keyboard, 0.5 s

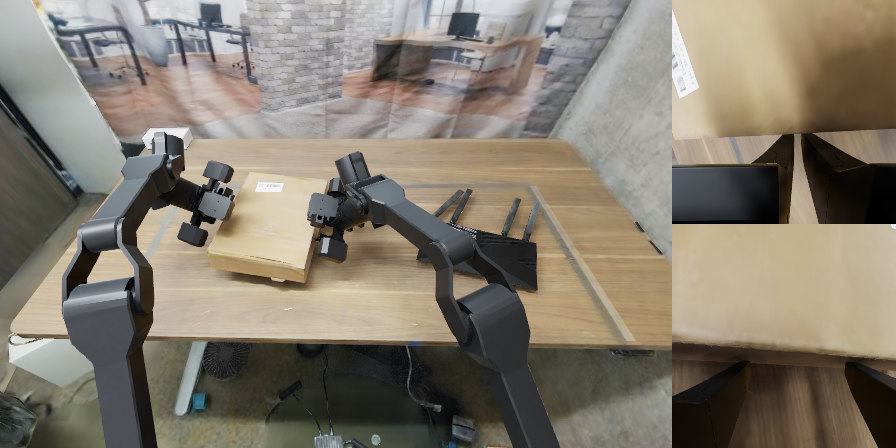R -42 566 517, -55 74 38, 15 -36 92, 63. L -272 542 548, 29 83 47, -35 55 -76, 5. Camera 639, -1 73 68, 100 2 0

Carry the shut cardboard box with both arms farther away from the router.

R> a77 f23 s21 i1 q4 j4 x1 L> a77 f19 s30 k3 q3 j3
